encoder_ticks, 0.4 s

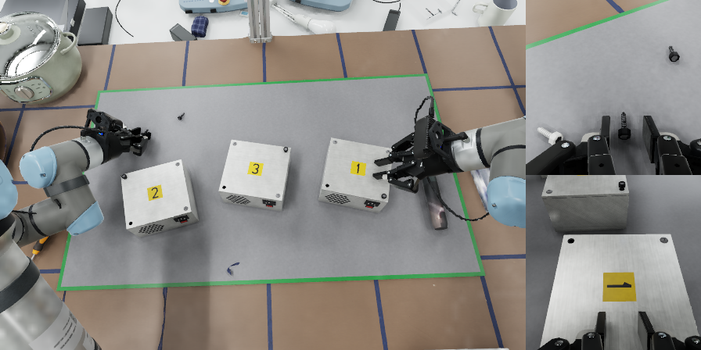R joints 64 -79 127 -129 -48 -105, 504 -269 96, 17 65 -74, 97 -26 0, 32. L joints -68 -131 -120 16 54 40, 677 337 17, 65 -36 -67, -49 -87 0, 32. Camera 180 -21 815, 41 3 -91, -3 -100 -4
2781,1145,3496,577,1506,856,32,1277,558,687,2230,2663,2500,32

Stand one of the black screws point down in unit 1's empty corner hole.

2781,1145,3496,577,1506,856,32,1262,609,679,2180,2684,2472,0
